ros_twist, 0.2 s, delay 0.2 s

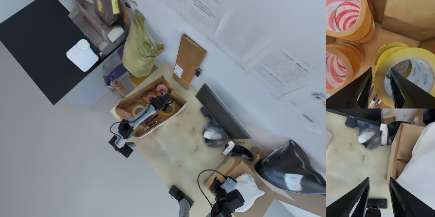R 274 -349 306, 48 2 -88, 3 -100 -1, 43. L 476 232 113, 27 4 -96, 18 -98 2, 40. Camera 265 62 1235, 16 13 -98, 61 -79 0

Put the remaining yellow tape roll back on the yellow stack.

right_twist: {linear: {x: 0.000, y: 0.000, z: 0.000}, angular: {x: 0.00, y: 0.00, z: 0.00}}
right_gripper: {position: 0.044}
left_twist: {linear: {x: -0.004, y: 0.001, z: 0.012}, angular: {x: 0.00, y: 0.01, z: 0.01}}
left_gripper: {position: 0.041}
